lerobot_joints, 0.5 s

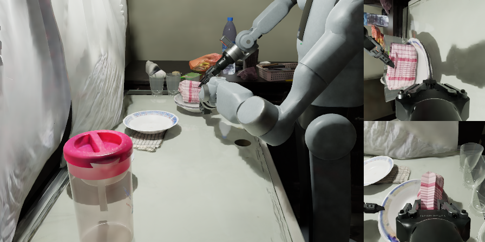R joints -43 -12 -37 108 91 2 -6, 420 -453 94, 71 22 -67, 17 -98 -13, 37. L joints 30 -78 45 -85 51 -4 27, 406 -307 39, 22 -84 -50, -13 49 -87, 3. Camera 359 1105 553, 8 -92 -38, -100 -9 0
{"right_j1.pos": -43.3, "right_j2.pos": -11.6, "right_j3.pos": -37.3, "right_j4.pos": 108.1, "right_j5.pos": 91.0, "right_j6.pos": 1.7, "right_j7.pos": -6.2, "right_grip.pos": 36, "left_j1.pos": 29.7, "left_j2.pos": -78.0, "left_j3.pos": 45.5, "left_j4.pos": -84.8, "left_j5.pos": 51.0, "left_j6.pos": -3.8, "left_j7.pos": 27.0, "left_grip.pos": 3}

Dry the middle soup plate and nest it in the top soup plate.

{"right_j1.pos": -41.1, "right_j2.pos": -22.3, "right_j3.pos": -36.6, "right_j4.pos": 115.0, "right_j5.pos": 95.3, "right_j6.pos": -0.8, "right_j7.pos": -9.5, "right_grip.pos": 31, "left_j1.pos": 28.5, "left_j2.pos": -77.7, "left_j3.pos": 47.0, "left_j4.pos": -84.8, "left_j5.pos": 49.8, "left_j6.pos": -2.9, "left_j7.pos": 26.4, "left_grip.pos": 0}
